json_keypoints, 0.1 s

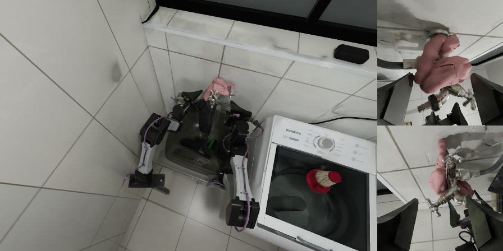R 331 -242 276, 98 -18 -9, -8 10 -99, 76. L 463 -103 209, 73 -64 26, -1 38 93, 87. Camera -128 -37 970, 46 2 -89, 1 -100 -2
{"right": {"points": [213.7, -220.4, 287.8, 335.0, -246.7, 324.1, 327.5, -237.1, 228.7]}, "left": {"points": [375.9, -27.1, 177.2, 462.7, -83.3, 258.2, 463.4, -123.4, 159.4]}}

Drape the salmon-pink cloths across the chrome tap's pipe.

{"right": {"points": [203.9, -223.9, 289.7, 329.6, -239.9, 319.0, 313.1, -235.6, 220.0]}, "left": {"points": [375.9, -27.1, 177.3, 462.8, -83.1, 258.4, 463.4, -123.4, 159.4]}}
